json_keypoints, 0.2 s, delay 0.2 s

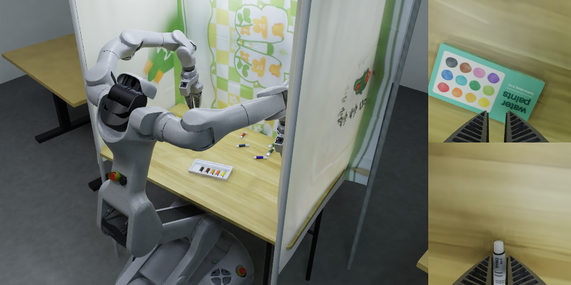R 609 -259 40, 15 -12 -98, -16 98 -14, 14. L 619 315 112, 15 0 -99, -33 94 -4, 19. Camera -808 -994 1235, 64 53 -56, 64 -77 0
{"right": {"points": [591.4, -244.7, 158.1, 611.6, -275.3, 42.6, 606.3, -241.7, 37.8]}, "left": {"points": [601.3, 314.2, 230.5, 612.4, 332.9, 110.9, 625.3, 296.5, 112.7]}}

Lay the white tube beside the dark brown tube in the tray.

{"right": {"points": [545.5, -187.9, 174.3, 568.9, -213.1, 58.2, 562.7, -181.2, 54.6]}, "left": {"points": [601.5, 314.3, 230.6, 612.3, 333.3, 111.0, 625.4, 296.3, 112.7]}}
